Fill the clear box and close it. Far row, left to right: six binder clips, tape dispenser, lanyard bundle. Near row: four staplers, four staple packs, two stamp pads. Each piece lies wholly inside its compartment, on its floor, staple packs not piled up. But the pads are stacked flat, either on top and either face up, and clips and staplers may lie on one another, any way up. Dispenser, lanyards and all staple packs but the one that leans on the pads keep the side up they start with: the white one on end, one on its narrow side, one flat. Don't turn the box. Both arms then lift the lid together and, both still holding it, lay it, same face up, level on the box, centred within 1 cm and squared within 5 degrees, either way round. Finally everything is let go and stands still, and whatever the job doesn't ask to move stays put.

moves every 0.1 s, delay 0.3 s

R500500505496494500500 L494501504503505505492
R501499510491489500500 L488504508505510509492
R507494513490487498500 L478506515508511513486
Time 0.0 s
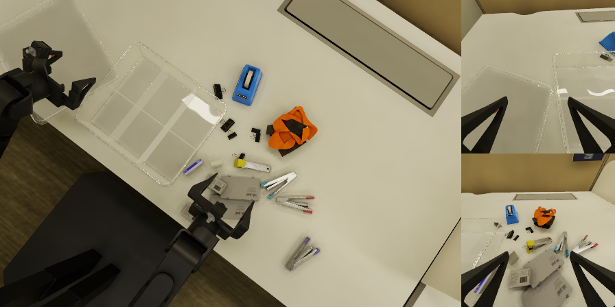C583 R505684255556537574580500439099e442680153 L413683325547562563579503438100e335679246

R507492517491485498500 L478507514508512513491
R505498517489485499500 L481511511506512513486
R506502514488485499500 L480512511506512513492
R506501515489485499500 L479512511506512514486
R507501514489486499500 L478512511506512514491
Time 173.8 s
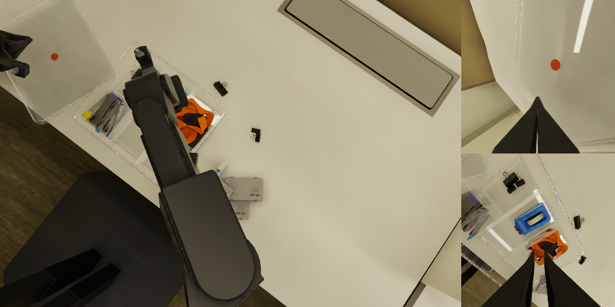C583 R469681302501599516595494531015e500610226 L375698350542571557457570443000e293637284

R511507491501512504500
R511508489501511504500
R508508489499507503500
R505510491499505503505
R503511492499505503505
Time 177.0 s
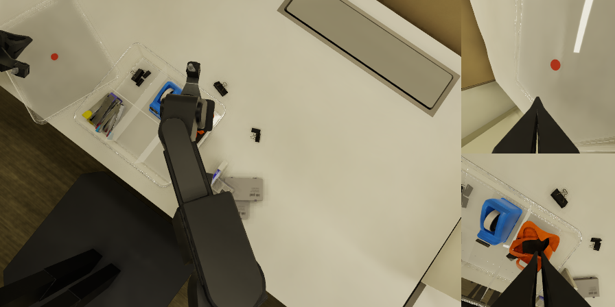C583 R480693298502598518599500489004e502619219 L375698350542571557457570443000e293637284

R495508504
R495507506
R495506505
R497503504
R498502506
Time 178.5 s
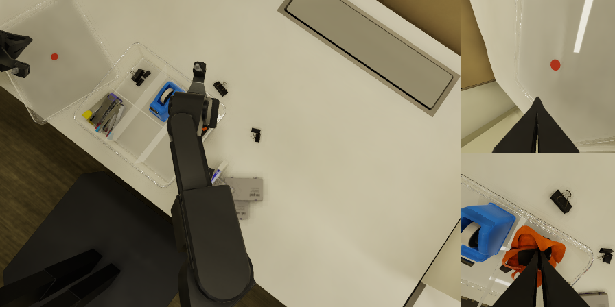C583 R483699301502598517599500487004e498622223 L375698350542571557457570443000e293637284

R497498504
R497499503
R497499502
R497499501
R497500501
R497499501
R497500501
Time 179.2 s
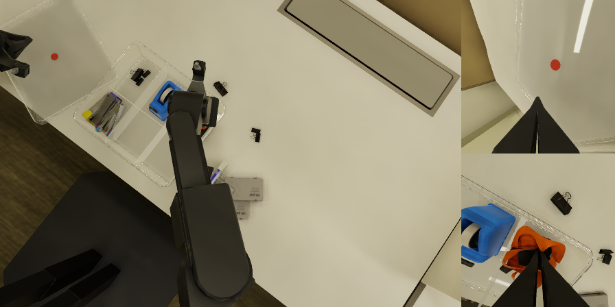C583 R483699301503598518599500487004e498622223 L375698350542571557457570443000e293637284

R497500500
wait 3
R502500500
R503500502
R505500502
R506500503
R505497501
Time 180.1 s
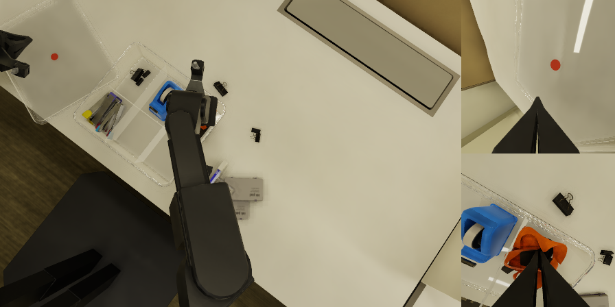C583 R482699302502598518599500489004e498622224 L375698350542571557457570443000e293637284

R504495499
R503488498
R503482498
R504473500
R509467500
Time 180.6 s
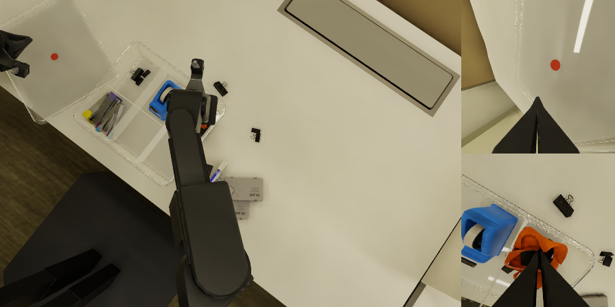C583 R482699302502598517599500488004e498621224 L375698350542571557457570443000e293637284

R512459500
R511454499
R508467500
R505481503
R503493500
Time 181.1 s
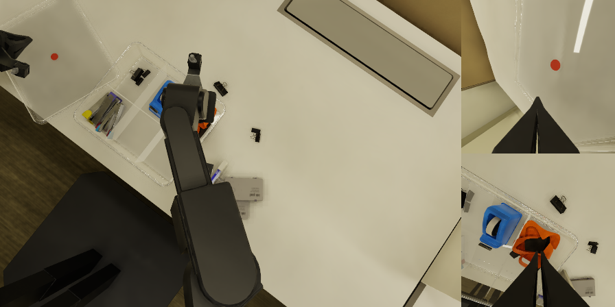C583 R483687300503599515599499489004e501616223 L375698350542571557457570443000e293637284

R503495499
R503495500
R504495500
R504496500
R504497499
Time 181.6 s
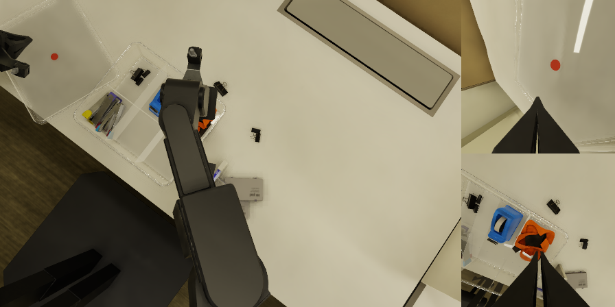C583 R483683301503598517599499490004e503613222 L375698350542571557457570443000e293637284

R502498500
R501498501
hold
hold
R511499498
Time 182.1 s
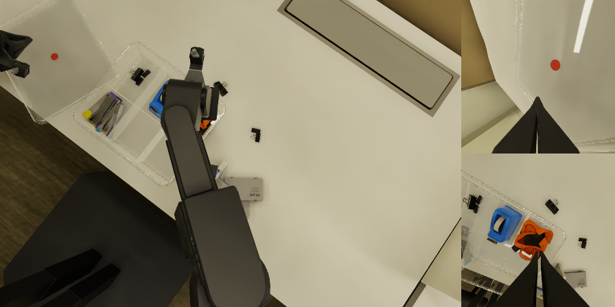C583 R484682301503598518599499489004e504612220 L375698350542571557457570443000e293637284

R522499496
R536500492
R544502491499503499500
R547503491500504499500
R546503491500504499500
R541509488502503499512
R539515486505504498512
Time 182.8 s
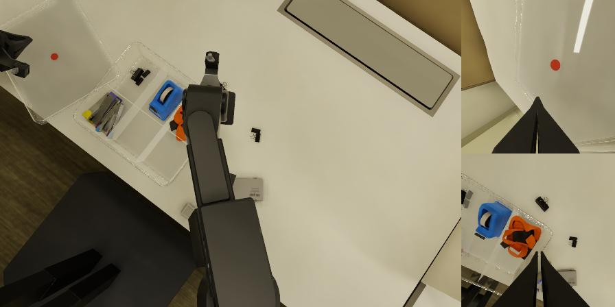C583 R496682298501598518600500491004e507611215 L375698350542571557457570443000e293637284

R535523481505503498526
R532529478504503499520
R520528481500502499510
R517527485499502499517
R516524491501501499516e498516494
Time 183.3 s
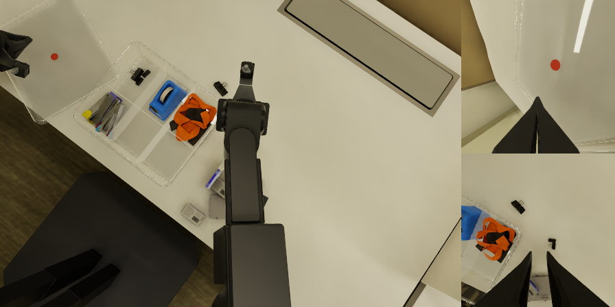C583 R511685294502596529599501490033e511611208 L375698350542571557457570443000e293637284

R517528488500502499509e498518493
R511525488
R509522491498502499504
R508519496499501499504
R506522495
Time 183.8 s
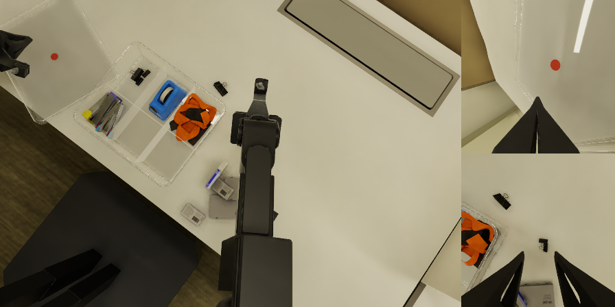C583 R517692291503595531599501489049e512615204 L375698350542571557457570443000e293637284

R502523496
R498522498
R499521497
R501521496
R502521495
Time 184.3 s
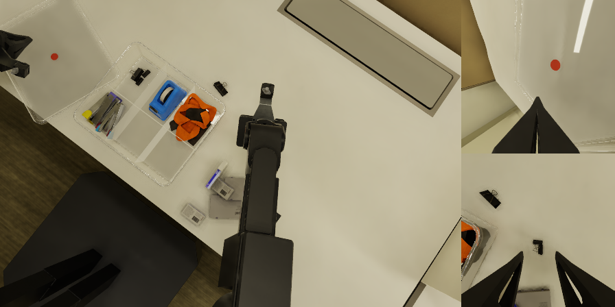C583 R519696291503595532599501488052e511617205 L375698350542571557457570443000e293637284

R501518495
R499515494
R498514494
R498514494
R498514494
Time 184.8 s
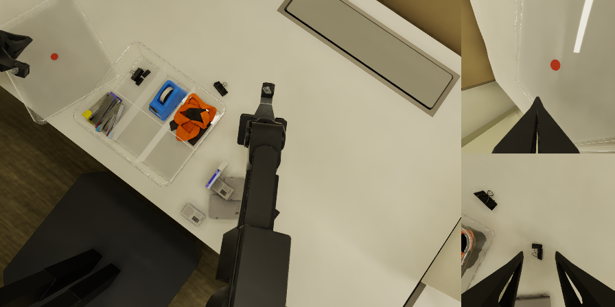C583 R520698292503595532599501488052e509618207 L375698350542571557457570443000e293637284

R498513494
R498510496
R500505498
hold
hold
hold
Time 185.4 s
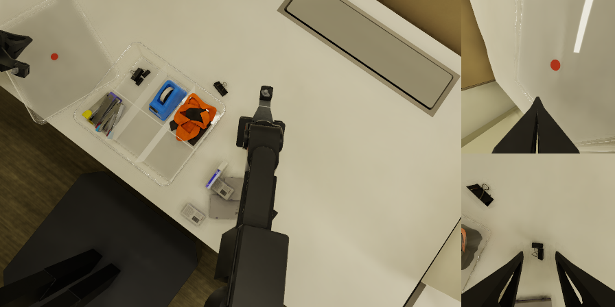C583 R520701291504595531599500488052e509620207 L375698350542571557457570443000e293637284

hold
R499507502
R499511504500498500500
R498511503
R501509501
R503508501
R503508501
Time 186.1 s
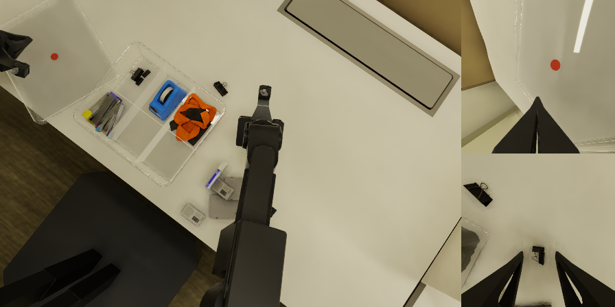C583 R519703292503595531599500490052e508621209 L375698350542571557457570443000e293637284

R501507501
R501506501
R502507500
R501505500
R500503499
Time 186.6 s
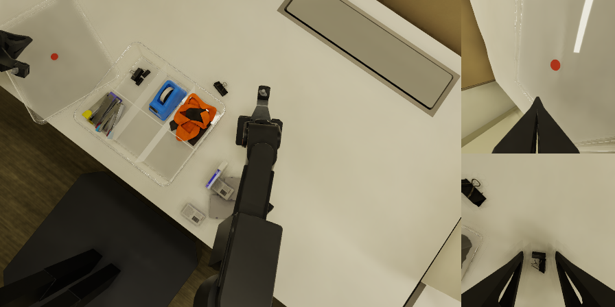C583 R519707293503595531599500490052e505622212 L375698350542571557457570443000e293637284

hold
hold
R500501499500500500460
R500501499500500500460
R499501499500500500473
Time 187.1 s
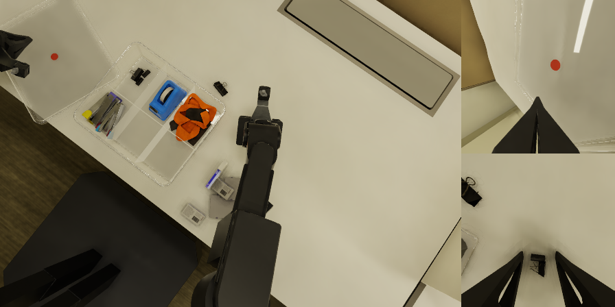C583 R520708293503595531599500489052e505623213 L375698350542571557457570443000e293637284

R499501499500500500491
R499501499500500500491
R499501499500500500490
R499490499
R500480498
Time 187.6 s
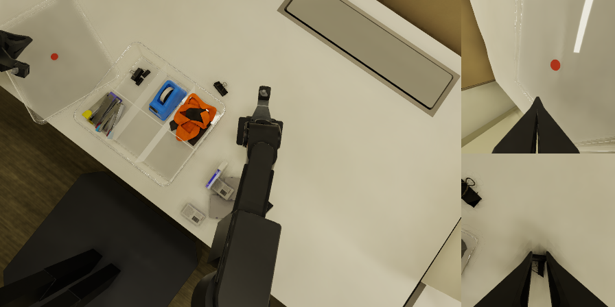C583 R520708294503595531599500489022e505623212 L375698350542571557457570443000e293637284

R497464501
R498450505
R487451510504496500490
R475456513506494500490
R465467509504494501490
R463472506503494501490
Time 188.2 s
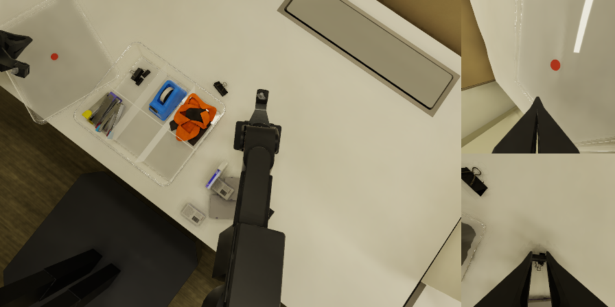C583 R518700289504596527599498490022e509620207 L375698350542571557457570443000e293637284

R466473508504494501490e502500494
R466475508503494501490e501502497
R467479513504495501490
R464487513502493501490
R462490518501493501490
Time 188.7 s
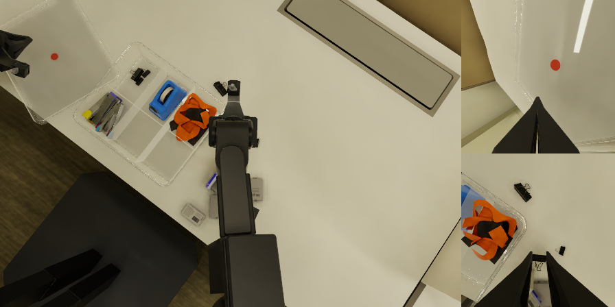C583 R502690291501596529600499498022e510618205 L375698350542571557457570443000e293637284

R462490523502493500490
R464490525503493500490
R468491523502493500490
R471492523501493500490
R473492524501494499490e485504522
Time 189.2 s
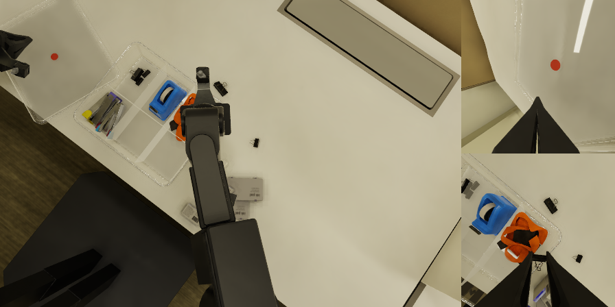C583 R485688298497595530600501507022e507620211 L375698350542571557457570443000e293637284

R477493525501495498490e484504522
R475492525502496501490
R475494524501496500490
R476494523501496500490
R476493525501496499490
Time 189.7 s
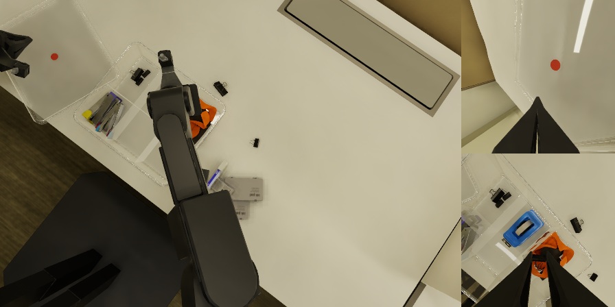C583 R471688306494595530598500519022e500622221 L375698350542571557457570443000e293637284

R477493525501496499490
R477494524501496499490
R479491525502496499490
R480490526502496498490
R481489528502496498490
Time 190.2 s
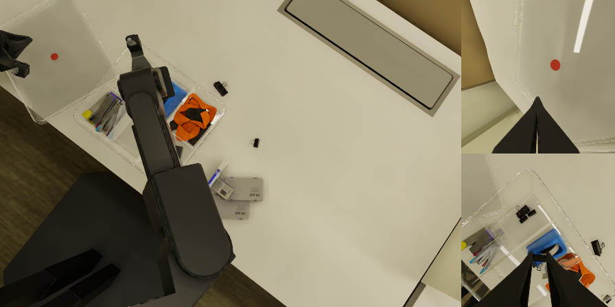C583 R455689315490595528596502528022e490623231 L375698350542571557457570443000e293637284

R481493527502496498490e474496521
R484498526502497498490e473498520
R493510517
R503517509
R508521502
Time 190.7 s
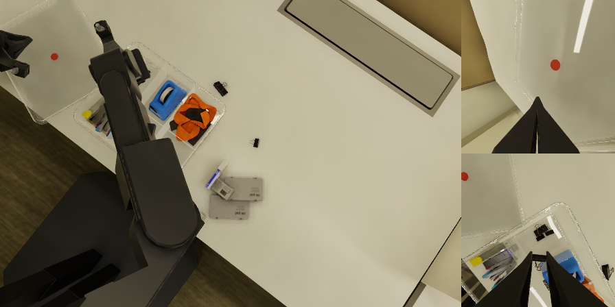C583 R440690325488595528592500540022e478623241 L375698350542571557457570443000e293637284

R509513501
R505508502
R500505504
R500508503
R502508502
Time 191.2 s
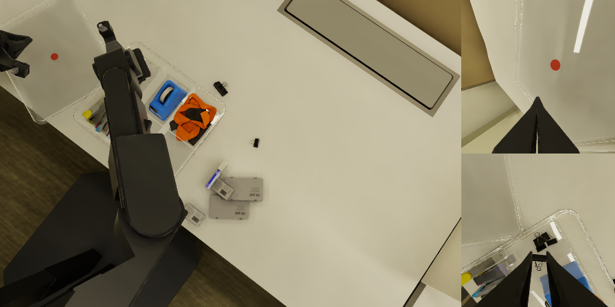C583 R440697327488595529592500538022e472625244 L375698350542571557457570443000e293637284

R504507502
R503506503
R502506502
R502505502
R502502502
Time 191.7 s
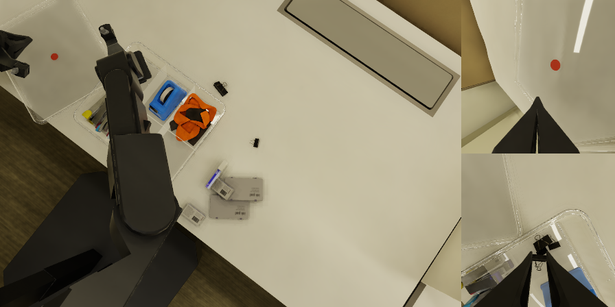C583 R440701327488595529592500538022e470626244 L375698350542571557457570443000e293637284

R503499503
R502497503
R502497503
R502497503
R502497503
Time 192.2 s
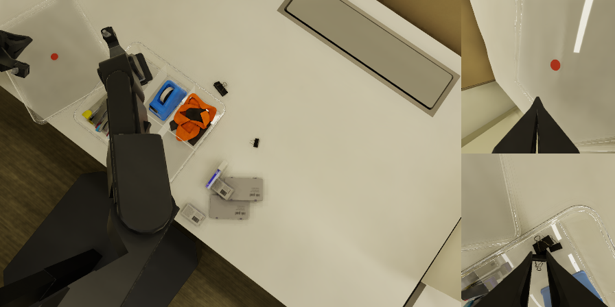C583 R440703327488595529592500538022e469627245 L375698350542571557457570443000e293637284

R502497503
R501497503
R501497503
R501497502
R501498502
R501498501
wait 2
R500500500500499500514
R500500500500499500512
R501499501500500500508
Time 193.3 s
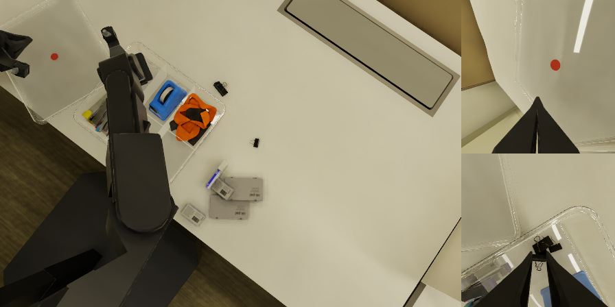C583 R440703327488595529593500538022e469627245 L375698350542571557457570443000e293637284

R501499501
hold
hold
R500492501
R500484501
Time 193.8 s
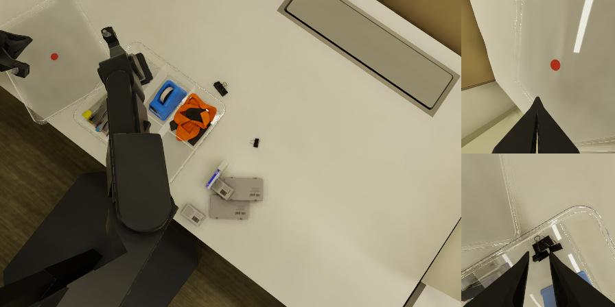C583 R440704327488595528592500538032e469627245 L375698350542571557457570443000e293637284

R499471501
R498460502
R509464496502496501500
R518472490501492500500
R528486482499491498500
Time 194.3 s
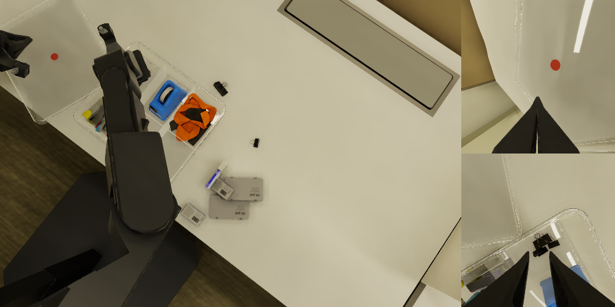C583 R440698327490596527592499538032e471625244 L375698350542571557457570443000e293637284

R533493481499491497500
R532496481499490497500
R532497480499490497500
R532496480499490496500e522495483
R533496480499490496500e521495483
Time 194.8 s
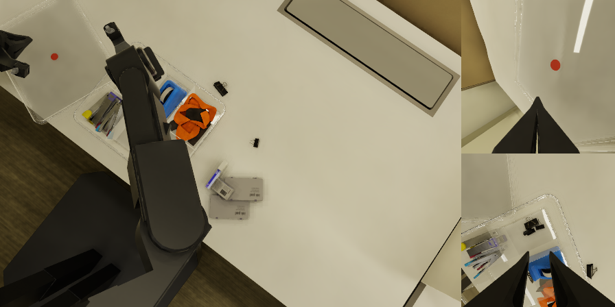C583 R453689320489596525585497552032e484620238 L375698350542571557457570443000e293637284

R531497481499491497500
R533495483499491497500
R534493483499490496500
R537497482499491495500
R538500479499491495505
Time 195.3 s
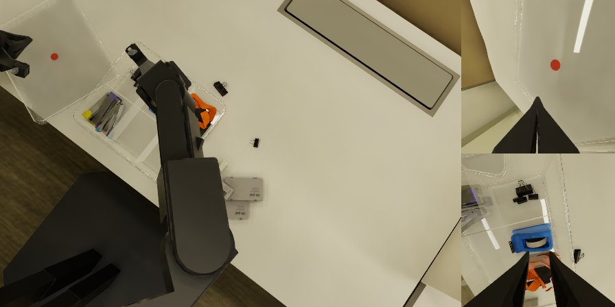C583 R467689311489597520574494567032e493616231 L375698350542571557457570443000e293637284

R540501478498492495505
R541500479498492495506
R541499481498492495500
R541499480498493495505e511493487
R542500480498493495500e511494487
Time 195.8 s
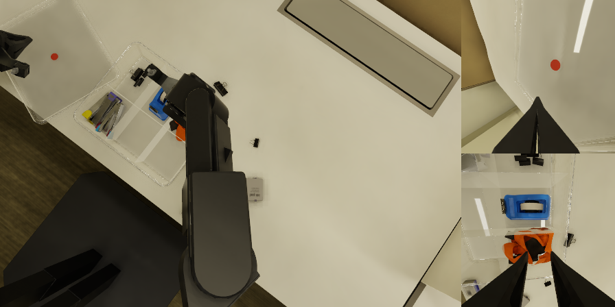C583 R482689302493598517558491581037e500611226 L375698350542571557457570443000e293637284

R538500480499494498504
R538498481499493497500
R539496482499492495505
R540497480498493495500
R538500478498493496505
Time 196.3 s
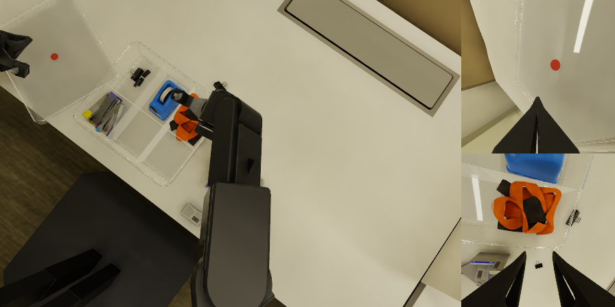C583 R498690293496599514542489590043e504607222 L375698350542571557457570443000e293637284

R539500478498493495500
R526499484498496497500
R520506489499498498500
R517513491499496498500
R517516489498497497500
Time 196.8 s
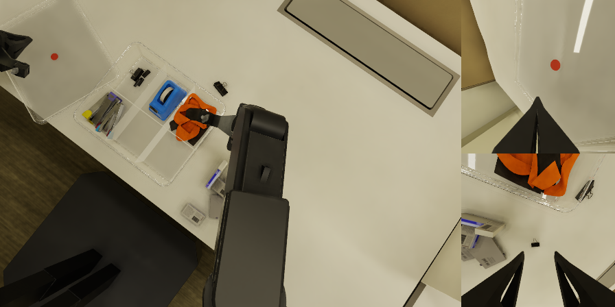C583 R514690285501599511528489595049e506602220 L375698350542571557457570443000e293637284

R509516494
R501517497
R498516498
R497518494
R498518492
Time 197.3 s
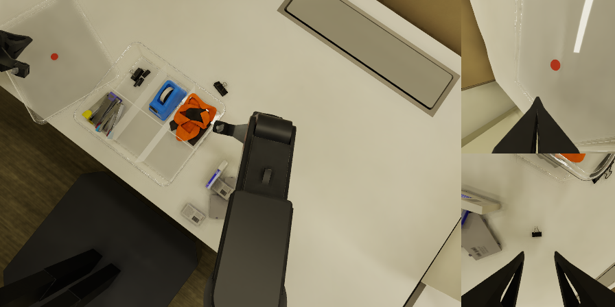C583 R520693284503599512524487596049e506602220 L375698350542571557457570443000e293637284

R499517493
R498516495
R497517495
R497514494
R498511493
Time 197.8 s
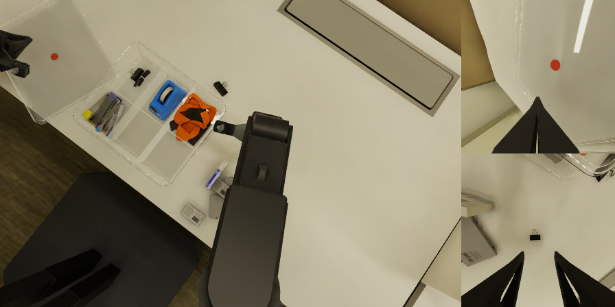C583 R520697284503599512524487596049e504604222 L375698350542571557457570443000e293637284

R498509493
R499508494
R498509493
R499508494
R498507495
R500504497
